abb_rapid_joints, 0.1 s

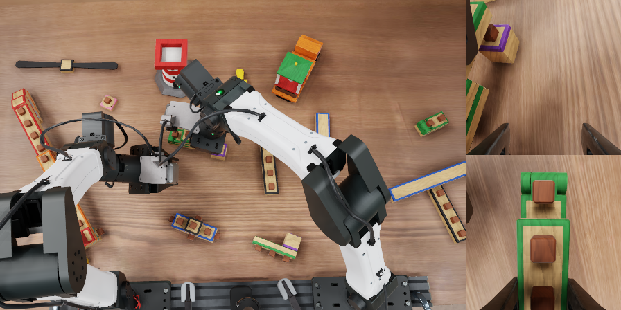R joints 42 122 97 -51 -8 -35, 339 75 70, 9 27 -96, 97 -23 2, 31. L joints 4 97 43 -32 47 100, 270 144 46, 11 -73 -68, -98 5 -21, 49. Camera 27 25 885, 31 -2 -95, -3 -100 1
T_ROB_R: MoveAbsJ [41.7,122.5,97.4,-50.8,-8.0,-35.2], vmax, fine, tool0;
T_ROB_R: g_MoveTo 30.7;
T_ROB_L: MoveAbsJ [3.7,96.7,43.2,-31.5,47.3,100.2], vmax, fine, tool0;
T_ROB_L: g_MoveTo 49.1;

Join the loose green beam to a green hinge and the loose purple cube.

T_ROB_R: MoveAbsJ [41.6,122.6,95.7,-50.5,-8.7,-35.7], vmax, fine, tool0;
T_ROB_R: g_MoveTo 0.0;
T_ROB_L: g_MoveTo 49.3;
